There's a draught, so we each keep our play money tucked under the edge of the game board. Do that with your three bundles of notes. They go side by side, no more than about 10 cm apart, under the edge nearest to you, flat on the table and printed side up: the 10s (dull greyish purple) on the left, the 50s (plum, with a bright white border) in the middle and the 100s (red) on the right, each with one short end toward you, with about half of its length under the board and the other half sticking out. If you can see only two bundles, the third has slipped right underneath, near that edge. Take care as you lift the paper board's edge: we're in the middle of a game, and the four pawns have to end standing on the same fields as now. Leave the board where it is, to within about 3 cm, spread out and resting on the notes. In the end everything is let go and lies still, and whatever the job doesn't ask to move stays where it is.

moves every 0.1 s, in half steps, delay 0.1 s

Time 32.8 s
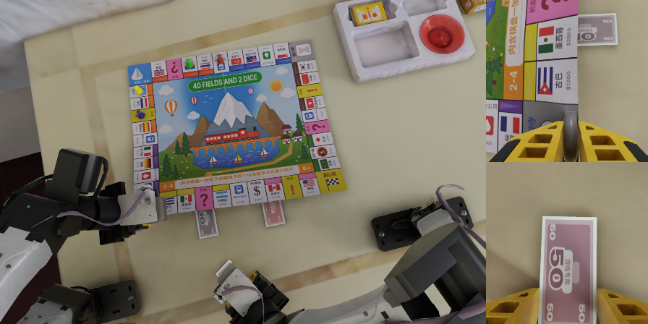C577 R495702230465586538568496573039 L449686265547588505515498401009

R487464491495500508500
R485468491493500510500
R487468491493500510500
R487468491493500510500
R487468491495500508500
R487470491495500508500
R488476493495500508500
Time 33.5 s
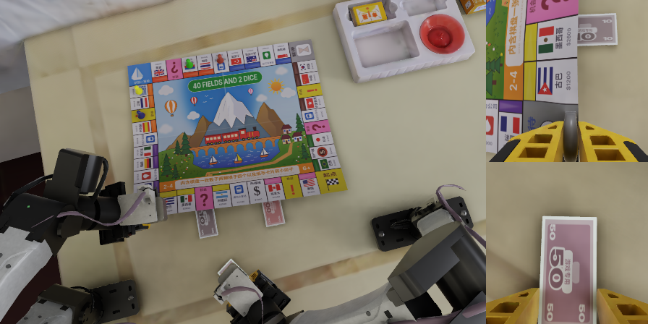C577 R494700229464585537568497573039 L449686265547588505515498401009

R494488498
hold
hold
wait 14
R503494512500510498500
R502486524500520498500
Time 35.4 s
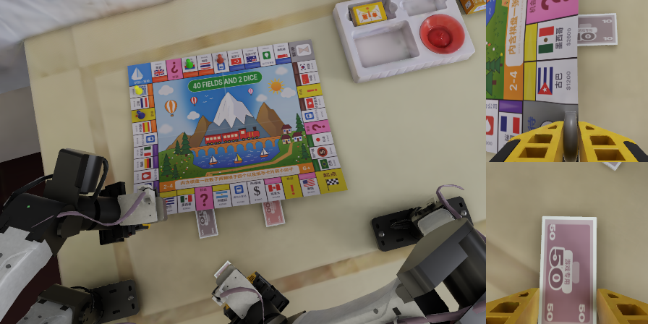C577 R493698229462585536569499573039 L449686265547588505515498401009

R501482548500538500500
R487476565498556506500
R486484591497572508500
R487496605499582510500
R488512607501576508500
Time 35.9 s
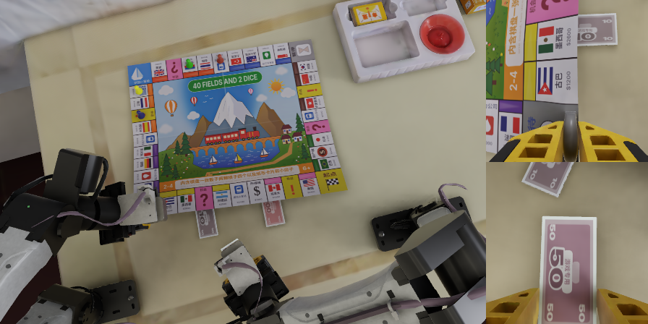C577 R495694243479586546589497546039 L449686265547588505515498401009

R489518603501566508500
R488520587504542506500
R487520573504522504500
R491522549504510500500
R500528534504502496500
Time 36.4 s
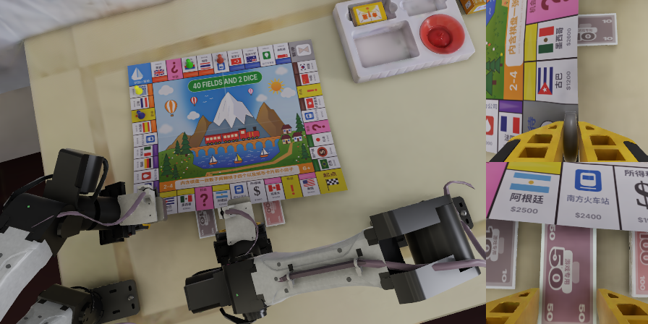C577 R492696260489586550598503518039 L449686265547588505515498401009

R506534523505500492500
R509536515507498490500
R509530513505498490500
R509524513505500492500
R507518513505500492500
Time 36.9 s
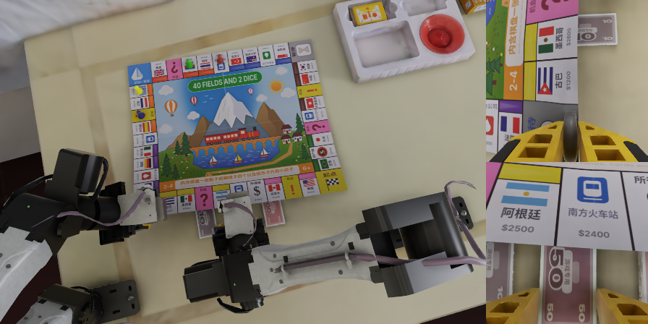C577 R492699261489586550598502518039 L449686265547588505515498401009

R507518513504500494500
R507518511504500494500
R509518511505500492500
R507514511504500494500
R505508508
R502502504
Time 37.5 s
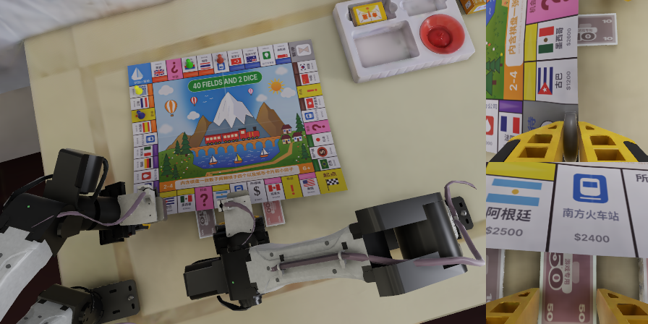C577 R493701263491586551598499518039 L449686265547588505515498401009

hold
R500500500502500500521
R500500500500500500521
R500500498500500500512
hold
